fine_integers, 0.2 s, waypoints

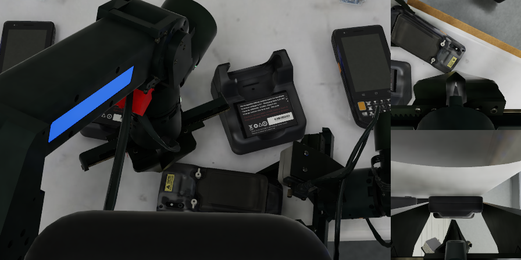R 375 -67 16, 12 89 -45, -99 13 -1, 68. L 396 57 66, -1 0 -100, -44 90 0, 0. Camera -9 4 849, 50 1 -87, 2 -100 0
37545,-6737,1568,-14259,16136,8750,6782,39585,5701,6639,7144,-30518,1,0

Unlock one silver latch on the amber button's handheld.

37580,-6828,1655,-14259,16137,8748,2736,40377,2618,6317,7256,-30489,65,0
